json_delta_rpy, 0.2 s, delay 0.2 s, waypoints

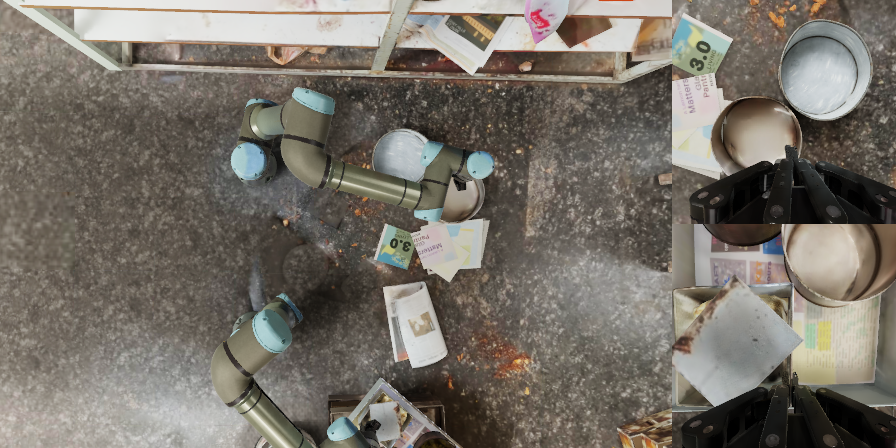R 393 -567 232, 0 0 -100, -63 -77 0, 4. L 680 280 203, 0 0 -100, -17 99 0, 0. Camera 243 150 1995, 3 -3 -100, 100 2 3

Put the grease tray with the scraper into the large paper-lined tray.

{"right": {"position": {"x": 0.0, "y": 1.4, "z": -8.8}, "rotation": {"roll": 0.1, "pitch": 0.1, "yaw": -0.2}, "grip": 0.00}, "left": {"position": {"x": 0.0, "y": -0.1, "z": 0.2}, "rotation": {"roll": 0.0, "pitch": 0.2, "yaw": -0.1}}}
